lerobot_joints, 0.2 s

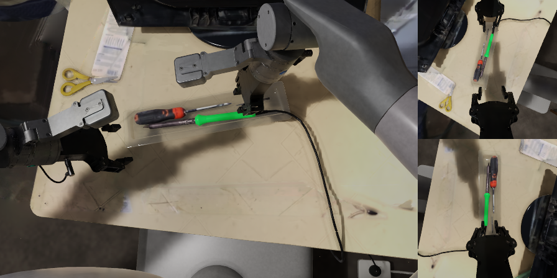R joints 49 40 -71 -86 2 22 67, 387 -97 74, -10 38 -92, 97 23 0, 29. L joints -21 61 51 -127 -35 57 -19, 291 117 122, 20 -42 -88, -90 -43 0, 59. Camera 147 -195 844, 21 20 -96, 4 -98 -19
{"right_j1.pos": 49.5, "right_j2.pos": 40.3, "right_j3.pos": -70.7, "right_j4.pos": -85.8, "right_j5.pos": 2.1, "right_j6.pos": 22.0, "right_j7.pos": 67.1, "right_grip.pos": 42, "left_j1.pos": -20.5, "left_j2.pos": 60.9, "left_j3.pos": 50.9, "left_j4.pos": -126.9, "left_j5.pos": -35.2, "left_j6.pos": 56.9, "left_j7.pos": -19.1, "left_grip.pos": 83}

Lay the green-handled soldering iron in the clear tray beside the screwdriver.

{"right_j1.pos": 51.5, "right_j2.pos": 48.2, "right_j3.pos": -68.7, "right_j4.pos": -84.4, "right_j5.pos": 9.5, "right_j6.pos": 14.1, "right_j7.pos": 69.4, "right_grip.pos": 80, "left_j1.pos": -20.5, "left_j2.pos": 60.9, "left_j3.pos": 50.9, "left_j4.pos": -126.9, "left_j5.pos": -35.2, "left_j6.pos": 56.9, "left_j7.pos": -19.1, "left_grip.pos": 85}
